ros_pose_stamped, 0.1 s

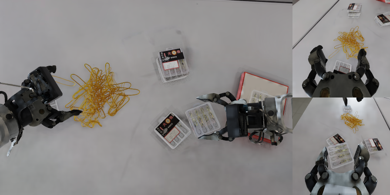R 323 -50 73, 5 91 -42, 99 3 16, 87. L 392 262 69, 54 -72 -43, -83 -53 -16, 102. Camera 152 200 883, 26 -15 -95, -4 -99 14
right_pose: {position: {x: 0.3229, y: -0.0502, z: 0.0728}, orientation: {x: -0.556, y: -0.633, z: -0.423, w: 0.335}}
right_gripper: {position: 0.0874}
left_pose: {position: {x: 0.3922, y: 0.2618, z: 0.0689}, orientation: {x: 0.719, y: -0.442, z: 0.499, w: 0.196}}
left_gripper: {position: 0.1017}

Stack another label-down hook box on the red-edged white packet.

right_pose: {position: {x: 0.3288, y: -0.0785, z: 0.0750}, orientation: {x: -0.588, y: -0.602, z: -0.440, w: 0.313}}
right_gripper: {position: 0.0596}
left_pose: {position: {x: 0.4040, y: 0.2250, z: 0.0766}, orientation: {x: 0.715, y: -0.443, z: 0.503, w: 0.199}}
